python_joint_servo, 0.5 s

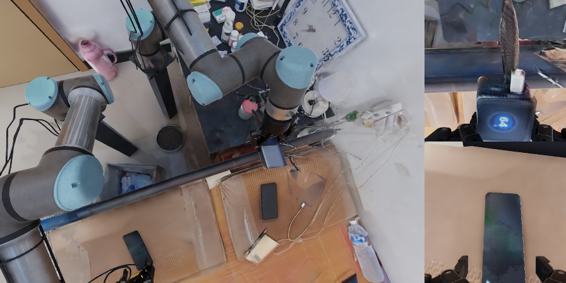R joints 59 -29 52 -83 -93 -9, 645 -475 126, -45 23 -86, 38 92 5, 87. L joints 76 -73 87 -123 -93 16, 691 168 445, 31 -13 -94, 51 86 4, 63. Camera 623 -97 1041, -12 24 -96, 73 68 8
right.servo_j([1.021, -0.511, 0.914, -1.445, -1.616, -0.159])
right.gripper.move(0.087)
left.servo_j([1.320, -1.280, 1.521, -2.146, -1.628, 0.284])
left.gripper.move(0.063)

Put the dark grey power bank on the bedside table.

right.servo_j([1.020, -0.503, 0.932, -1.467, -1.616, -0.160])
left.servo_j([1.405, -1.680, 2.142, -2.386, -1.661, 0.337])
left.gripper.move(0.022)
